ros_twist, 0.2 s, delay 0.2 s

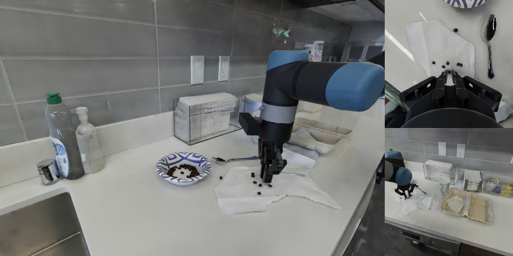R 441 74 28, 0 0 -100, 79 -62 0, 15. Camera 225 489 322, 74 -57 -36, -61 -80 1

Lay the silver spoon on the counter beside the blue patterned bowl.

twist: {linear: {x: 0.038, y: 0.025, z: 0.096}, angular: {x: 0.00, y: 0.00, z: 0.00}}
gripper: {position: 0.023}
